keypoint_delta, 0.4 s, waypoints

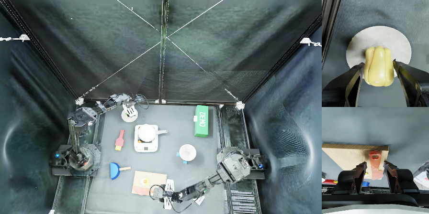R 22 1237 30, -57 81 11, -12 6 -99, 35. L -193 1229 539, 0 100 1, 50 1 -87, 44. Camera 1263, 2 90 43, 100 -3 0

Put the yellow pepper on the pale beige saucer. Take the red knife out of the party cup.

R500500500499500503499501494 L500502501477500534519501462
